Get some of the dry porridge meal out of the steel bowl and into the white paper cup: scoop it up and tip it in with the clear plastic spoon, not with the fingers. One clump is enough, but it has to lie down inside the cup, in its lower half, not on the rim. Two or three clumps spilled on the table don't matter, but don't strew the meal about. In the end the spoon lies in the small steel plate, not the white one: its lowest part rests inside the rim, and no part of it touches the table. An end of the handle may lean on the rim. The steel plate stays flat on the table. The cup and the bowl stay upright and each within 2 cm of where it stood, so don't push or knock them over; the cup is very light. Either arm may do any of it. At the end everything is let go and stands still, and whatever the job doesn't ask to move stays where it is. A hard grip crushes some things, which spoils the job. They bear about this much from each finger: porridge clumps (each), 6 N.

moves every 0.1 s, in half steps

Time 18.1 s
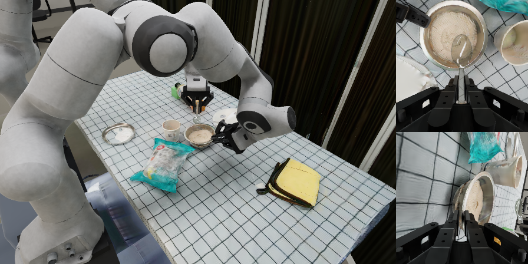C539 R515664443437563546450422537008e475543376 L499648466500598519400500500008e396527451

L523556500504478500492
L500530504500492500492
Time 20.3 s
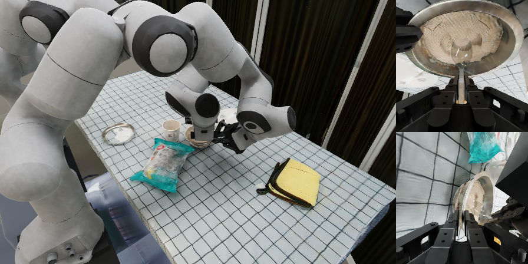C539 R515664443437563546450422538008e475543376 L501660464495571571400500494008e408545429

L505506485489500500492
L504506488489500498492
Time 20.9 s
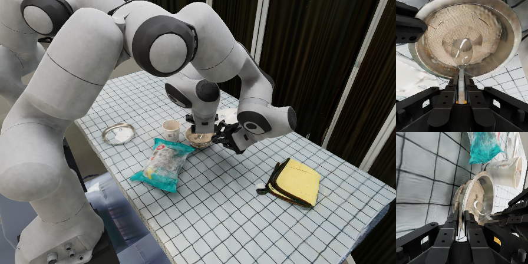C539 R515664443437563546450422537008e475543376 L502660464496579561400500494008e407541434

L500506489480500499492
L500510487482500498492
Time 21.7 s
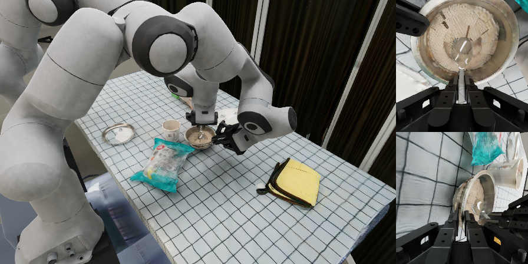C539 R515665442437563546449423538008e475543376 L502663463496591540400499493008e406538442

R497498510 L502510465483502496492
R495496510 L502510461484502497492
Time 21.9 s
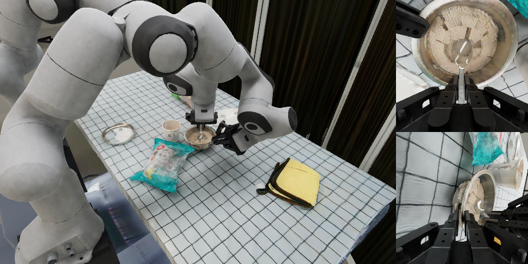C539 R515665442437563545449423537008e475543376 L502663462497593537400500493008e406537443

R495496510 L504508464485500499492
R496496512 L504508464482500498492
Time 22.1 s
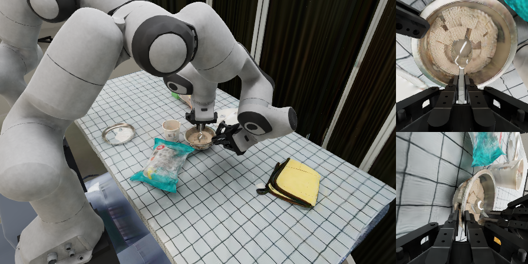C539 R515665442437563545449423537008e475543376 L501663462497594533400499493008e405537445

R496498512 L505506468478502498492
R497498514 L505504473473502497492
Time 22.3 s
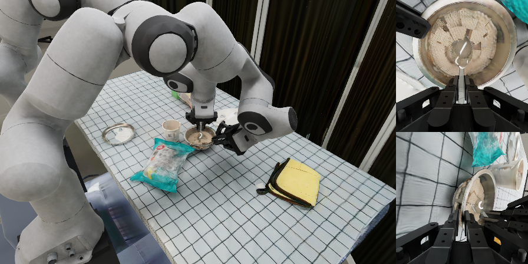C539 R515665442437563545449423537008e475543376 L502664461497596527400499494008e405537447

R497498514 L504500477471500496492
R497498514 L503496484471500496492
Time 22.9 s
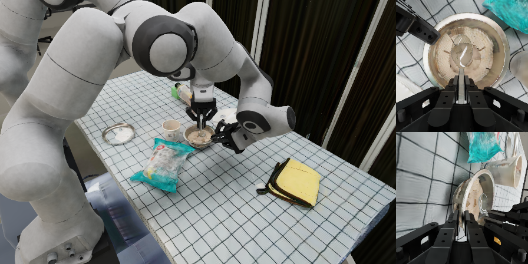C539 R515664444437563546450422537008e475543376 L502661461500600499400500493008e403534457

R501500497 L498492501487502499492
R501500497
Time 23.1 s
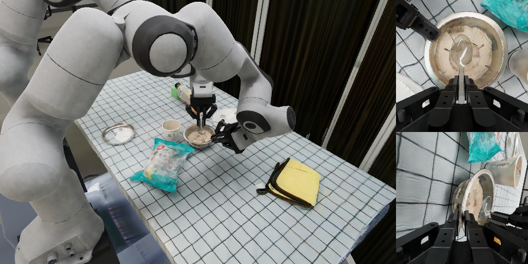C539 R515664444437563546450422537008e475543376 L502661462500600495400500494008e402534459

L499500492
L502500495
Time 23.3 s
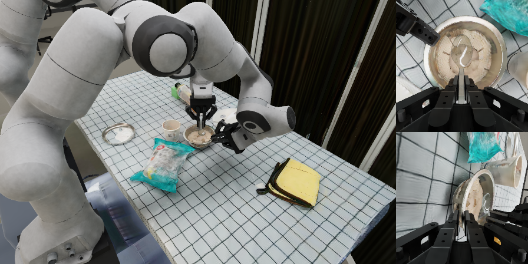C539 R515664444437563546450422537008e475543376 L502661461500600495400500494008e402534459

L501498504
L500500500
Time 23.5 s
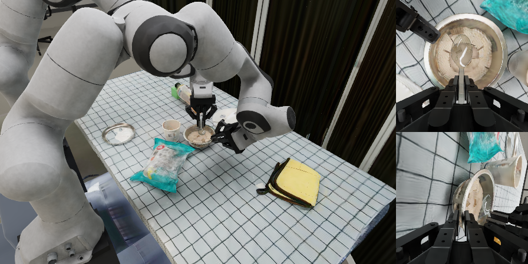C539 R515664444437563546450422537008e475543376 L502661461500600495400500494008e402534459

hold
hold
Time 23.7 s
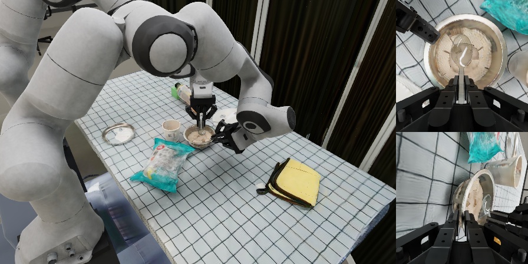C539 R515664444437563546450422537008e475543376 L502661461500600495400500494008e402534459

hold
hold
L504488511520514501492
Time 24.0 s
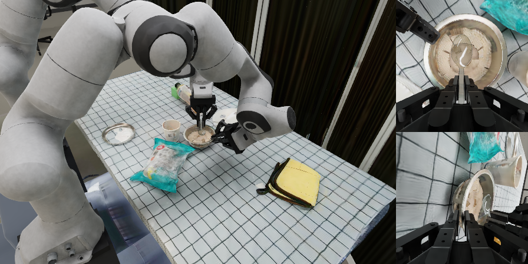C539 R515664444437563546450422537008e475543376 L502661462500600497400500496008e402534458

L507478525540530500492
L510470520552530498492
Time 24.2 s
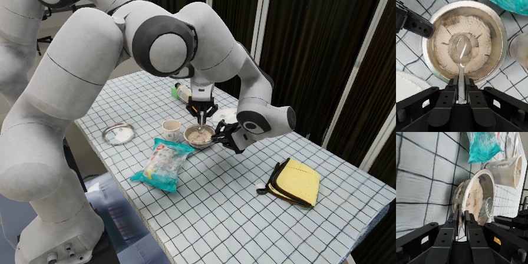C539 R515664443437563546450422537008e475543376 L503658464502599514400500508008e402533454

L506476515552526496492
L500490513551518494492
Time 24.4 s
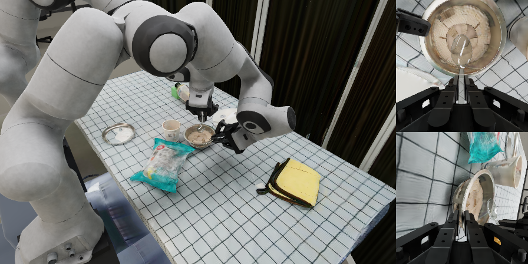C539 R515664443437563546450422537008e475543376 L503655465505595532402499517008e401532448

L498494505550508490492
L498506494547502489492
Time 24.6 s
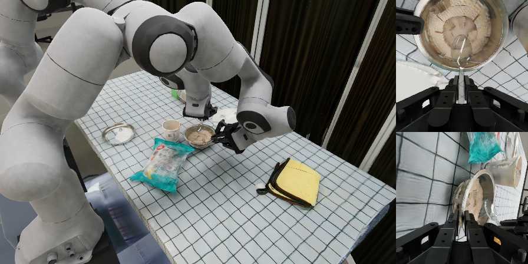C539 R515664443437563546450422537008e475543376 L503655465509587548402500520008e401532443

L499518492543500490492
L503530497524500495492
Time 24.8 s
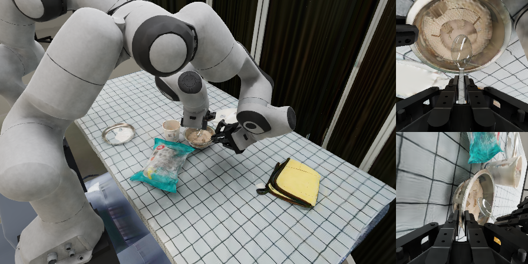C539 R515664443437563546450422537008e475543376 L502657464511581558402500520008e402534438

L506528504506500500492
L507516512494500502492
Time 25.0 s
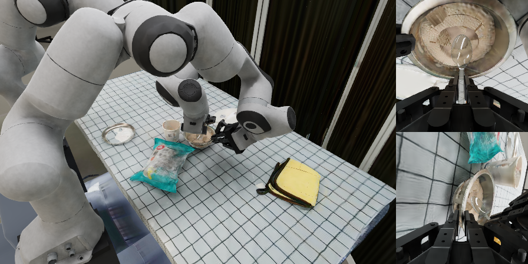C539 R515664443437563546450422537008e475543376 L503660464512579560402499520008e404536436

L505514507492500501492
L500514487490500502492
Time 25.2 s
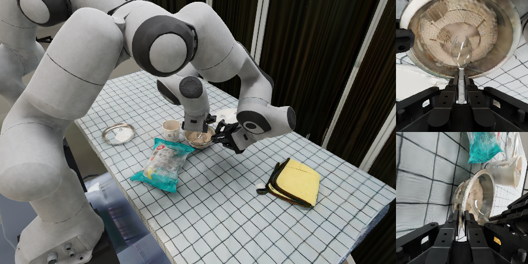C539 R515664443437563546450422537008e475543376 L503661464512581557402500520008e404537437

L496510478488500502492
L494508479486500503492
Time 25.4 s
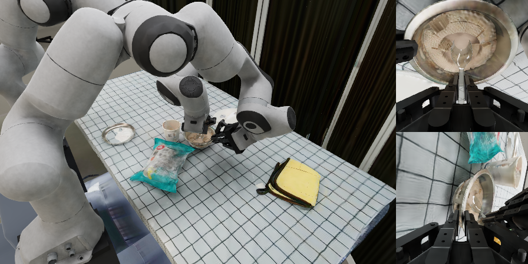C539 R515664443437563546450422537008e475543376 L503662462511584554402500520008e404537438

L496504484488500502492
L498506488488500502492
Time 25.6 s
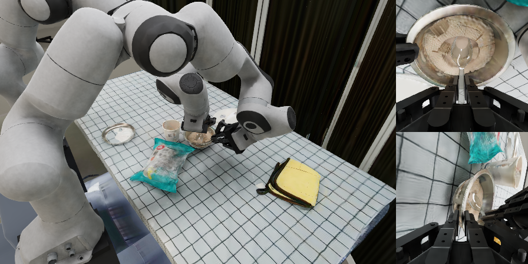C539 R515664443437563546450422537008e475543376 L502663461510586550402500520008e404536439

L498506488487500505492
L498506488484500504492
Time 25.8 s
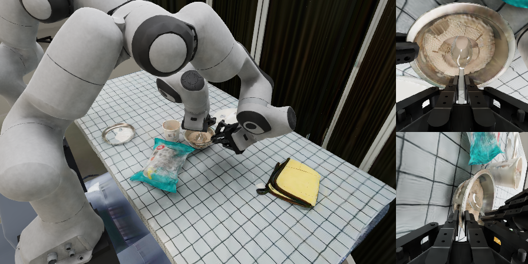C539 R515664443437563546450422538008e475543376 L502663460509588546402500520008e404536441

L497504486486500503492
L497500491490500502492
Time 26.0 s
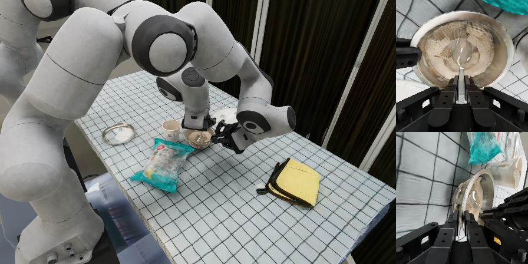C539 R515664443437563546450422538008e475543376 L502664459509590543402500520008e404535442

L498498494491500503492
L498498494491500503492
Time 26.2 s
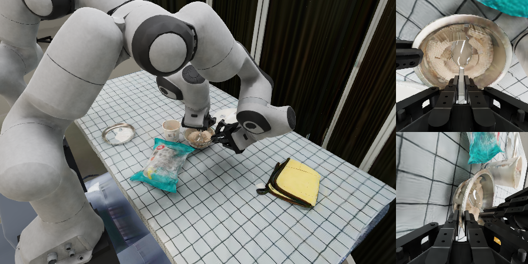C539 R515664443437563546450422538008e475543376 L502663459508591540402500520008e404535443

L498500494491500503492
L498502490488500502492
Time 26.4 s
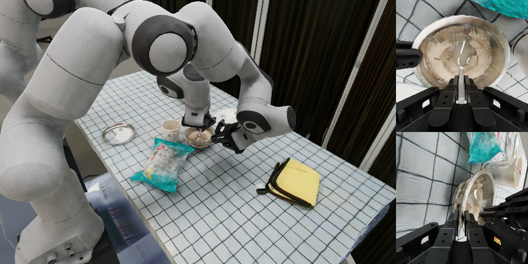C539 R515664443437563546450422538008e475543376 L502663458507593537402499519008e404535444

L500502487486500503492
L497504486486500503492
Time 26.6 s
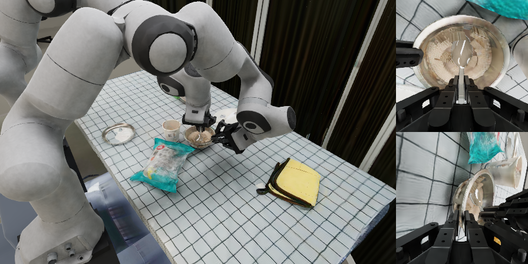C539 R515664443437563546450422538008e475543376 L502664458506594533402500519008e404535446

L496504482488500502492
L498504488484502502492
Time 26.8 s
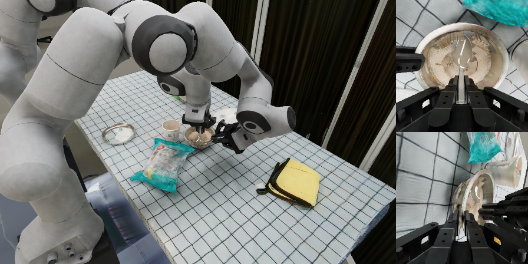C539 R515664443437563546450422537008e475543376 L502664456505596529402500519008e404535447

L501500502480502503492
L502496510474500505492
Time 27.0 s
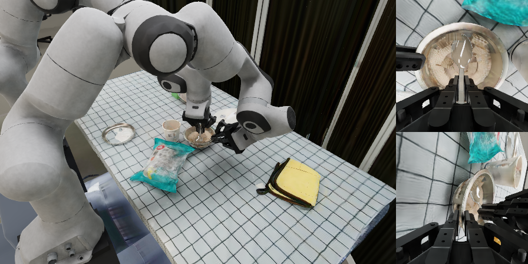C539 R515664444437563546450422537008e475543376 L502664457504598521402500520008e403534451

L501492508474500505492
L501490504475500507492
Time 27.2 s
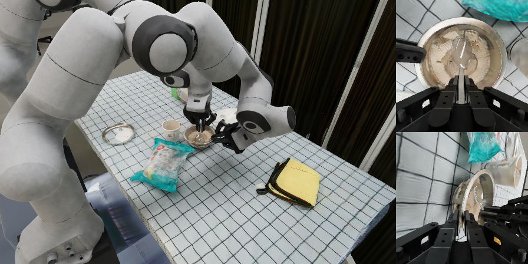C539 R515664444437563546450422537008e475543376 L502663458503599512402500519008e403534455

L502488506475500507492
L503486507476500505492
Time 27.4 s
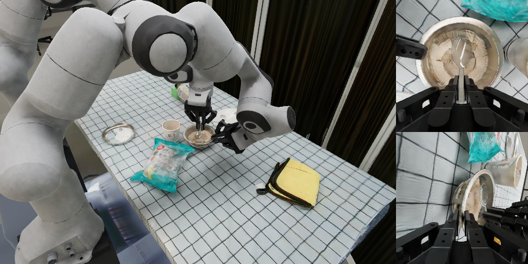C539 R515664444437563546450422537008e475543376 L502662459500600503402500519008e403534458

L505488507476502505492
L501496502486502503492
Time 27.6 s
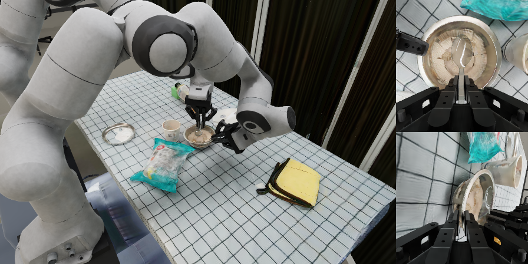C539 R515664444437563546450422537008e475543376 L502661460499600496402500520008e402534461

L504498499
L504500492
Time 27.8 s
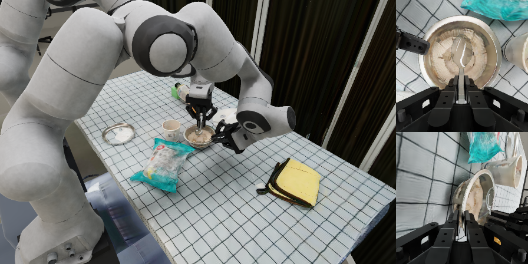C539 R515664444437563546450422537008e475543376 L502660460499600495402500520008e402534462

L502502495
hold
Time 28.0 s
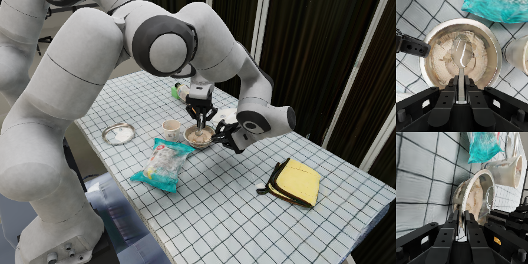C539 R515664444437563546450422537008e475543376 L502660459499600495402500520008e402535462

hold
hold
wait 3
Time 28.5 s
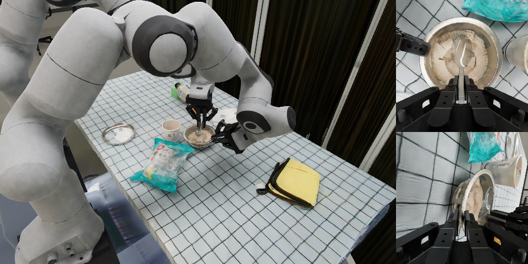C539 R515664444437563546450422537008e475543376 L502661460499600495402500520008e403535461

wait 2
L496492508520490497492
L496484517540482494492
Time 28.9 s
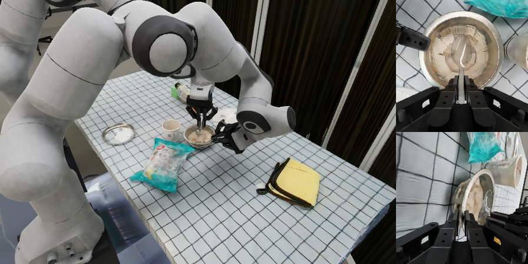C539 R515664443437563546450422537008e475543376 L502660462500600504401500515008e402534459

L494482507547484493492
L493490503539486496492
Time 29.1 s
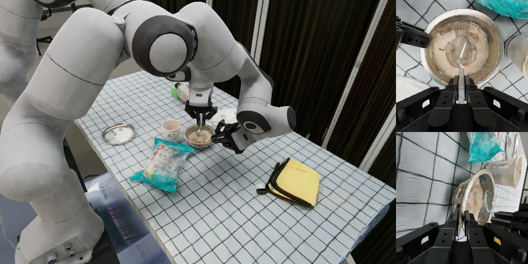C539 R515664443437563546450422537008e475543376 L502658461502598520400500510008e401532452

L496506517533492496492
L502514516531498497492
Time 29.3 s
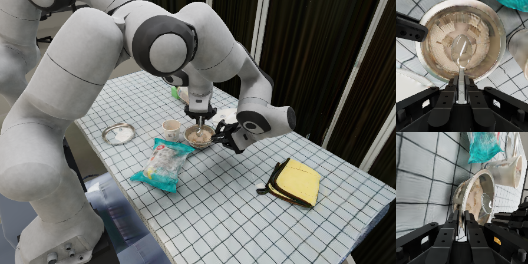C539 R515664443437563546450422537008e475543376 L501659463502595532400500508008e402533448

L501518504521500499492
L501520502513500500492
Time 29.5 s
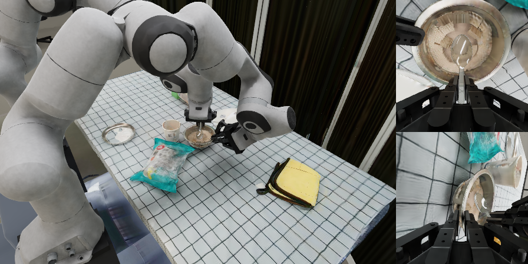C539 R515664443437563546450422537008e475543376 L501661462503592538400499508008e404535446

L500514504
L501510504497498499492
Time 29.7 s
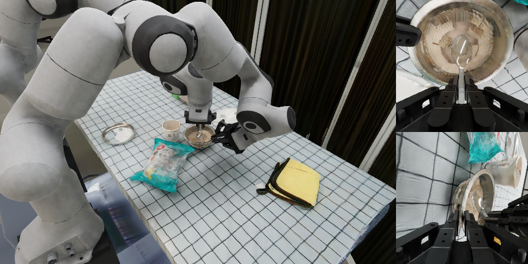C539 R515664443437563546450422537008e475543376 L501663463503592539400500508008e404535445

L501506491
L498504488494500500492
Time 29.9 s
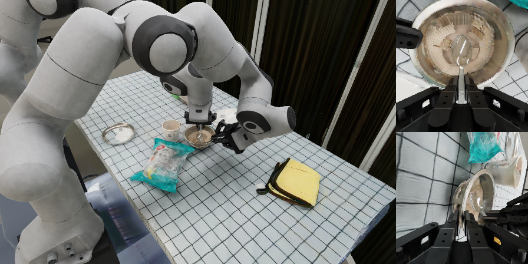C539 R515664443437563546450422537008e475543376 L502663462503593538400500508008e404536446

L499504485494500500492
L496504484492500501492
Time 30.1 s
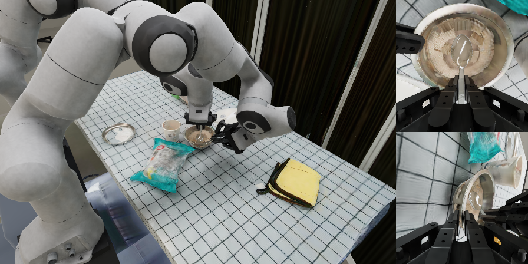C539 R515664443437563546450422537008e475543376 L502663461503593536400500508008e404536446

L496504484492500501492
L496504484494500500492
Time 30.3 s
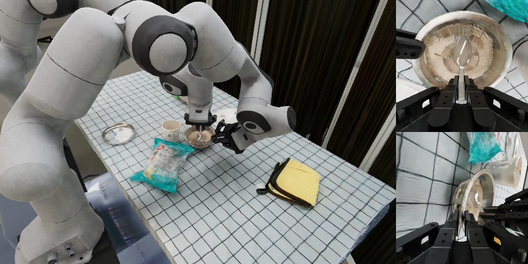C539 R515664443437563546450422537008e475543376 L502664459503594533400500508008e404536446

L498502488494500500492
L495502487494500500492
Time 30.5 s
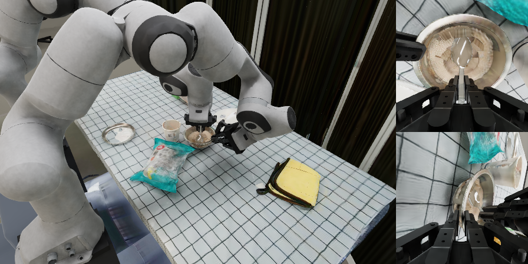C539 R515664443437563546450422537008e475543376 L502664459502595532400500508008e404536447

L496502484492500501492
L495500481494500500492
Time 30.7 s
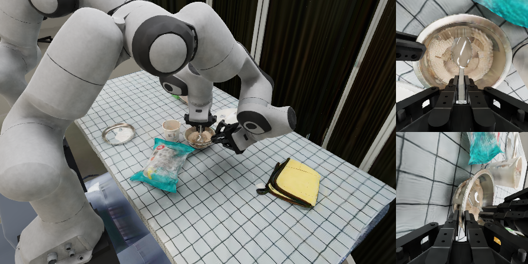C539 R515664443437563546450422537008e475543376 L501664458502595531400500508008e404536447

L496500482490500502492
L497500486488500502492
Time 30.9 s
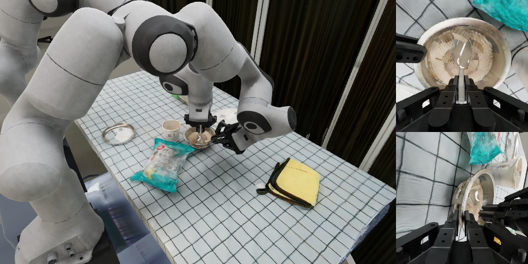C539 R515664443437563546450422537008e475543376 L501664456502596527400500508008e404536448

R500500504 L496500495484500502492
L498496507483500500492
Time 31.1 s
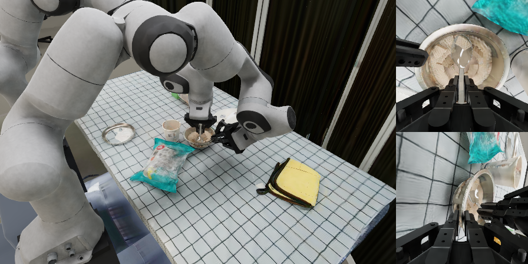C539 R515664443437563546450422537008e475543376 L501665457501597522400500508008e404535450

L498492507477500502492
L496488508477500502492
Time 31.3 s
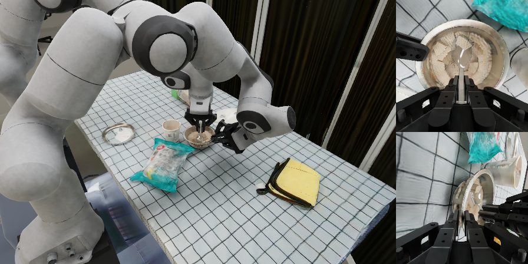C539 R515664443437563546450422537008e475543376 L501664458501599515400500508008e404535453

L496486508477500502492
L496486508477500502492
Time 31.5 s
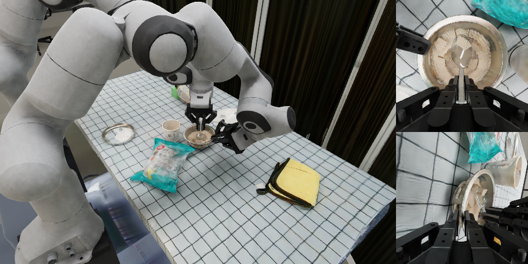C539 R515664443437563546450422537008e475543376 L502663459500600507400500507008e403534457

L497488503477500502492
L500486504477500502492
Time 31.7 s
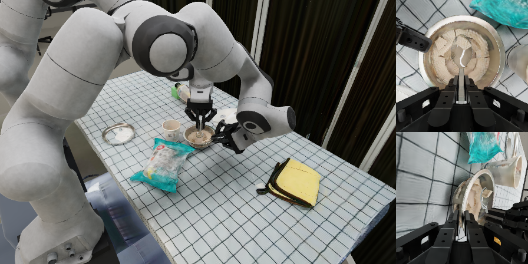C539 R515664443437563546450422537008e475543376 L501661460500600499400500507008e402534460

L499490503487500500492
L497496499
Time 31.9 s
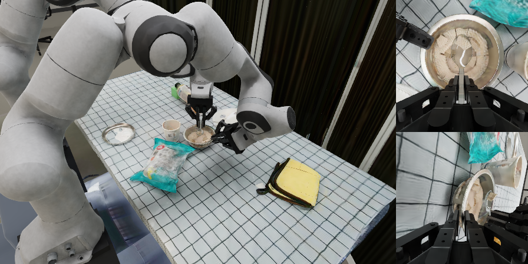C539 R515664443437563546450422537008e475543376 L502661460500600495400500507008e402534462

L497500493
L498498494
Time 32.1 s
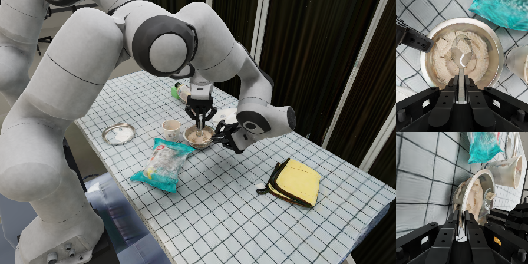C539 R515664443437563546450422537008e475543376 L501661459500600495400500508008e402534461

hold
L499498503
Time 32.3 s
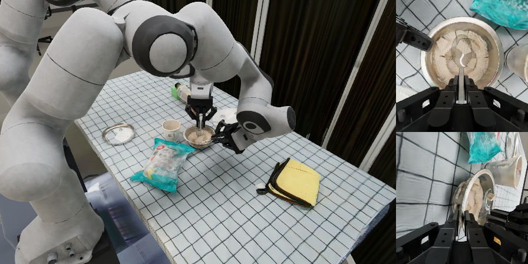C539 R515664443437563546450422537008e475543376 L502661460500600495400500507008e402534461

hold
hold
hold
